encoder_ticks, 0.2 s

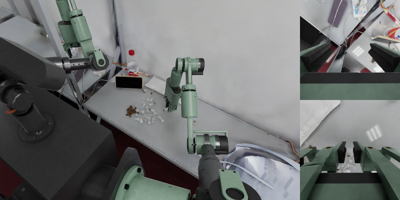R joints 153 -102 -96 -59 13 111 69, 498 -39 69, 7 10 -99, -56 -82 -12, 16. L joints 9 107 -134 -101 81 143 18, 407 459 240, 0 0 -100, 66 -75 0, 75. Camera -109 -328 953, 52 35 -78, 56 -83 0
3790,883,952,1372,2200,3312,2838,16,2153,3268,523,900,2965,3680,2252,75

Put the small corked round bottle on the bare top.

3732,958,945,1257,2256,3370,2759,13,2153,3268,523,900,2965,3680,2252,75
